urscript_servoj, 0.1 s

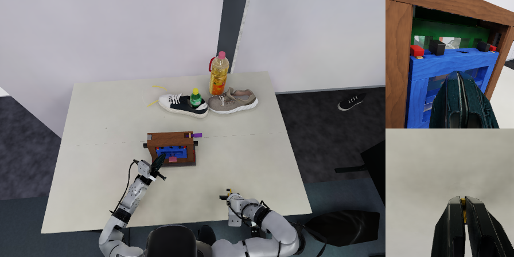R joints -75 -99 96 -34 -46 -24 40, 214 -220 48, 29 -4 -96, 8 100 -2, 4. L joints -28 41 -30 1 -56 -8 -11, 380 60 160, 78 -61 15, -63 -76 17, 0. Camera 36 -40 1035, 47 -3 -88, -5 -100 1
servoj([-1.3177, -1.7343, 1.6806, -0.5895, -0.8097, -0.4252, 0.6933]) # right
rq_move(242) # right
servoj([-0.4886, 0.7172, -0.5294, 0.0230, -0.9720, -0.1352, -0.1958]) # left
rq_move(255) # left

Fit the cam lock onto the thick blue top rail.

servoj([-1.3428, -1.6265, 1.6651, -0.6391, -0.8231, -0.4313, 0.7599]) # right
rq_move(255) # right
